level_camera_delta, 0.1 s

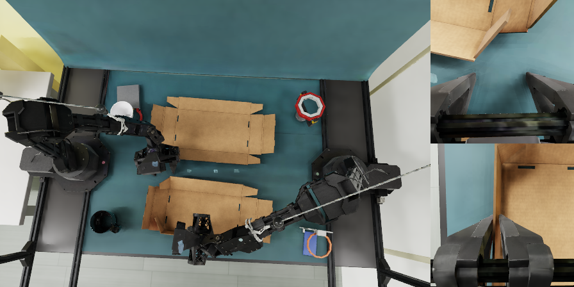R -91 982 -73, -57 82 5, 10 0 100, 3. L -185 1007 145, 11 83 -54, -99 6 -12, 61. Camera 1026, 0 97 24, 100 0 0

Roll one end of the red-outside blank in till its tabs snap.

R504510508500503497497 L501494471499500496501
